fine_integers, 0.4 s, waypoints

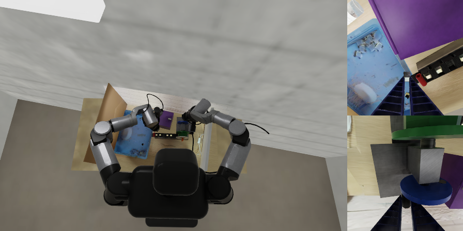R 433 -112 90, 0 17 -99, 2 99 17, 17. L 366 136 87, 0 0 -100, -58 -82 0, 10. Camera 66 -12 1362, 30 0 -95, 2 -100 1
43275,-11172,8961,-245,-31275,-2646,1687,36553,13561,8700,29921,-9488,30,1016

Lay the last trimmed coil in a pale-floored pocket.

43275,-11172,8961,-242,-31274,-2701,0,34530,9179,9197,31033,-4949,-21,0
